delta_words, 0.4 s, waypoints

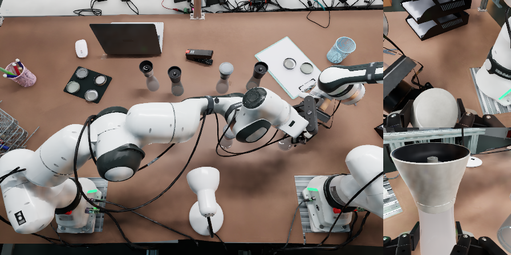R 406 977 260, -50 46 -73, -82 0 57, 54. L 409 830 260, 71 70 -6, -9 0 -100, 65. Camera 1044, -2 95 32, 100 2 0

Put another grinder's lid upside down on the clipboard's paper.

R right 1 down 3 open 35 L right 1 up 3 away 1 tipaway 0 close 40
